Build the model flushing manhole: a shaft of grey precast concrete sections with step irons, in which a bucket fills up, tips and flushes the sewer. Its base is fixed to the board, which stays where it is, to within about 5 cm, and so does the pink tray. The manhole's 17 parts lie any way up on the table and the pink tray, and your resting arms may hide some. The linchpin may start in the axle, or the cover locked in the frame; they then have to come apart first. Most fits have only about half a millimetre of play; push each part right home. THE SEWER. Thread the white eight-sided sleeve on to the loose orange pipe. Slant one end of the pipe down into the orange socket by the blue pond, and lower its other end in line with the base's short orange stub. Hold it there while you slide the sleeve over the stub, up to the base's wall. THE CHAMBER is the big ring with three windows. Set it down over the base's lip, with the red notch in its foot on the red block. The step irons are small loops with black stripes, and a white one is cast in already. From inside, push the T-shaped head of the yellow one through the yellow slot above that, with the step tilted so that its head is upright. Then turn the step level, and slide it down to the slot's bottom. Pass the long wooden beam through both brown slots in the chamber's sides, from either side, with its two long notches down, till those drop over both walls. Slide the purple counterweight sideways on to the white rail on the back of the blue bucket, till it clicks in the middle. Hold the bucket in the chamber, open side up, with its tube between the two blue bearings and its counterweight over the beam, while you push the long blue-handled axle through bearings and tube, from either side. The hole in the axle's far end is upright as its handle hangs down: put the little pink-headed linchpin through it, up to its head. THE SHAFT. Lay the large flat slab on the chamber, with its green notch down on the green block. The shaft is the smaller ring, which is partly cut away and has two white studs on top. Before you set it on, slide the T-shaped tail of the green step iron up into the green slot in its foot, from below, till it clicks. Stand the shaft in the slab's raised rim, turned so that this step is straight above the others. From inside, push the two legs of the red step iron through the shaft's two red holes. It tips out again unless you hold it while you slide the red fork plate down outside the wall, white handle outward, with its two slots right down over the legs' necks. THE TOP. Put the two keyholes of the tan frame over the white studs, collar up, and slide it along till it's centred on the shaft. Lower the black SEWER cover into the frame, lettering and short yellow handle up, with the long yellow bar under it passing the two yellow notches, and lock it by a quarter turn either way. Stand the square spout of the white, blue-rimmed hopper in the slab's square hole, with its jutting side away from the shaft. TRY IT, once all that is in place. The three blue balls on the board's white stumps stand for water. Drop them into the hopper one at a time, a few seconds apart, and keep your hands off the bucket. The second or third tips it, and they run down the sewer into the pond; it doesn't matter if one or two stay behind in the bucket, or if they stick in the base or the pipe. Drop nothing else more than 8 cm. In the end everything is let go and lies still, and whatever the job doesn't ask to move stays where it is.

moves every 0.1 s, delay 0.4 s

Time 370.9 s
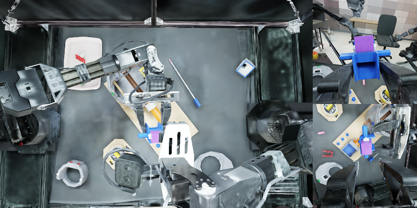C584 R508625239480594527503473596037 L501643242506502400402482494039

L495499499507499500490
L491499498514497500490
L481497500526494498490
L475496503535491497490
L469497512541489495490
L466499519544488493490
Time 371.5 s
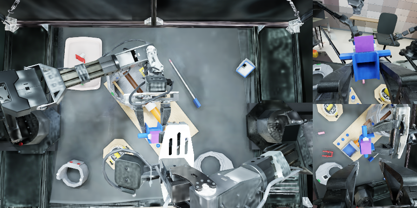C584 R508624239480594527502473596037 L500644242507509401402482492039

R499507506502494498500 L464499529544487491490
R497512511505488496500 L463498535544487490490
R498522520509478493500 L463494543543487489490
R500527529512471491500 L462491547543487488490
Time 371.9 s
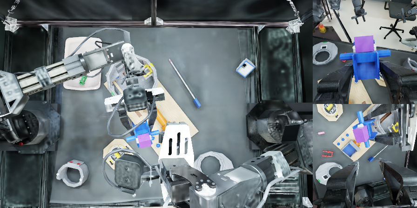C584 R508624239480594527502473596037 L490643244519552417404495474039

R505534534514466490494 L460486551543487487490
R509539535515464489494 L459481553543488486490
R516543534514463487500 L459477551541489486490
R521547532513463486500 L459474549540490486490
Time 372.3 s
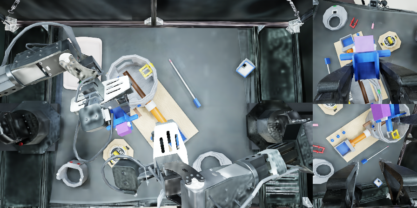C584 R506633243481593531473465590037 L476640258539582458410525464039

R528551530512462485500 L467477539532492490490
R533554528512462485500 L475482531525494493490
R540557525511461484500 L489494519514496497490
R545559523510461484500 L498501511506498500490
